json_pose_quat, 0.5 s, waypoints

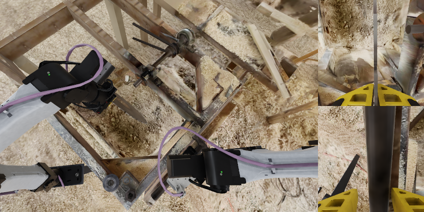R 2 -124 123, -7 7 -100, 78 63 -1, 36. L 254 134 186, 18 -20 -96, 66 -70 27, 2. Camera 55 6 722, 29 -8 -96, -10 -99 5
{"right": {"position": [0.002, -0.124, 0.123], "rotation": [0.045, -0.432, -0.901, -0.015], "gripper": 0.036}, "left": {"position": [0.254, 0.134, 0.186], "rotation": [0.127, 0.920, 0.366, 0.049], "gripper": 0.002}}

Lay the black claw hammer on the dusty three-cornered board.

{"right": {"position": [0.003, -0.118, 0.104], "rotation": [0.044, -0.433, -0.900, -0.014], "gripper": 0.028}, "left": {"position": [0.310, 0.103, 0.141], "rotation": [0.113, 0.927, 0.354, 0.042], "gripper": 0.000}}
